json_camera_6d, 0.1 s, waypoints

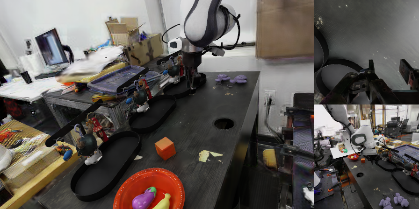R 142 -68 780, 8 81 58, 16 56 -81, 45. Camera 449, -22 -86 -46
{"arm": {"position": [0.142, -0.068, 0.780], "rotation": [0.983, -0.164, 0.086, 0.164, 0.562, -0.810], "gripper": 0.045}}

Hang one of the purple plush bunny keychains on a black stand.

{"arm": {"position": [0.207, -0.086, 0.821], "rotation": [0.949, -0.273, 0.155, 0.278, 0.502, -0.819], "gripper": 0.045}}
